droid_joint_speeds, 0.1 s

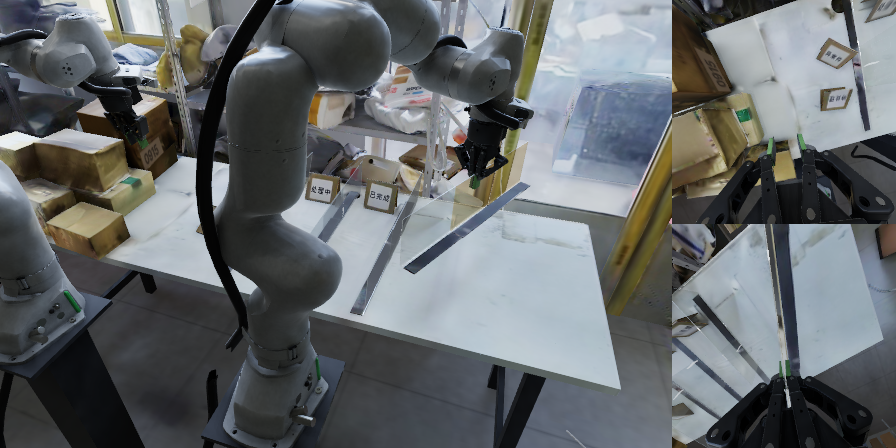R joints -21 5 -12 -115 1 120 -4, 484 -612 251, 0 0 -100, -47 -88 0, 3. L joints -30 -35 31 -153 21 133 -4, 420 307 263, 21 -3 -98, -18 -98 0, 40. Camera -494 -577 775, 78 25 -57, 31 -95 0

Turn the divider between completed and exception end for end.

[0.03, 0.01, -0.06, 0.01, 0.01, -0.01, 1.05, 1.00, 0.00, 0.00, 0.00, 0.00, 0.00, 0.00, 0.00, 0.54]
